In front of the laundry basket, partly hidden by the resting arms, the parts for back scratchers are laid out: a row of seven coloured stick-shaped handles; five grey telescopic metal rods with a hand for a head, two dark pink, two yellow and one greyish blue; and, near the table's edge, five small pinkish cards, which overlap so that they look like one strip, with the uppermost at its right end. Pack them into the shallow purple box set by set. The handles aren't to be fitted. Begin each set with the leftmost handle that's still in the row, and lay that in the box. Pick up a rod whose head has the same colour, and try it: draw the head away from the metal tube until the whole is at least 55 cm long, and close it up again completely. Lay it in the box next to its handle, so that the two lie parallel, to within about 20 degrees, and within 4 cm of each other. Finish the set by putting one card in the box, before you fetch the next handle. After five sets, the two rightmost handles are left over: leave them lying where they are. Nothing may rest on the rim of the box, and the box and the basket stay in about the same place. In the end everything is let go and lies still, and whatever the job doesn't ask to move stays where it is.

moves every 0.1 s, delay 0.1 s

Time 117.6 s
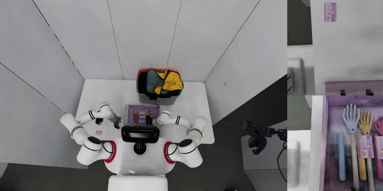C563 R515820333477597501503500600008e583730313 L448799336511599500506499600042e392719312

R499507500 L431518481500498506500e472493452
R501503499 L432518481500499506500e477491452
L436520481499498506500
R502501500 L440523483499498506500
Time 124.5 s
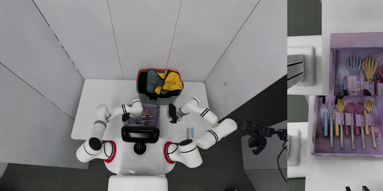C563 R552787343476597501504499600025e607705303 L490806333499599484503516599032e440725329

L514540497
L503529496e506503497
L502516497e503497502
L502505501
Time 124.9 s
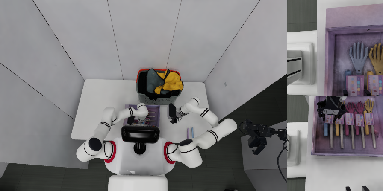C563 R552787343476597501504500600025e607705303 L496819331499599483504517599032e448728327

L501501502
hold
hold
hold
L501499501501500500514
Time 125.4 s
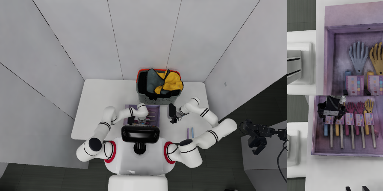C563 R552787343476597501504500600025e607705303 L496820331499599484503516599032e448727327

L500499501500500500512
L500491502500500500508
L500483504
L500465506e494477515
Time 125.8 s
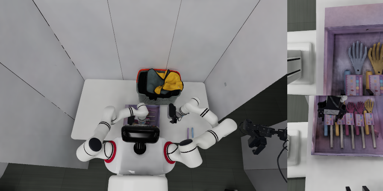C563 R552787343476597501504500600025e607705303 L496818332499599484503516599043e447725328

L498451508e492470518
L482449513503500499500
L468452513504500498500
L448469512504499498500
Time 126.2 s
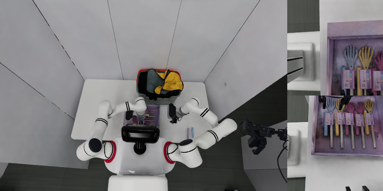C563 R552787343476597501504500600025e607705303 L493799335501599486504514599043e440717334

L440483511505499497500
L434489509505498498500
L435489509506499497500
L439490508505499497500
